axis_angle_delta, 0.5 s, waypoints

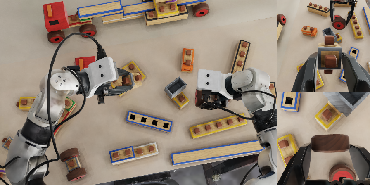R 327 -184 62, 7 48 -87, 98 -19 -3, 51. L 347 17 186, 16 -84 -51, -99 -12 -12, 31. Camera 70 17 929, 31 -3 -95, -10 -100 0

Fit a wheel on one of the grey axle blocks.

right position: -0.6 0.9 1.2; rotation: 0.84 -0.30 -0.45 2.7; gripper: 1.0
left position: 0.0 0.2 -0.1; rotation: -0.79 0.50 0.36 2.2; gripper: 0.0
